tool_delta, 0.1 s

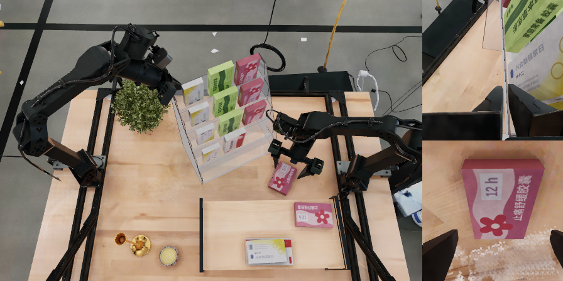R 254 993 312, -19 91 -38, 89 -1 -46, 78. L -100 735 489, 71 69 13, 42 -27 -86, 3. Camera 1058, -1 92 40, 100 1 0

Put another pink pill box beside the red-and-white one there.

R503499510500499499501 L500500500500500500497
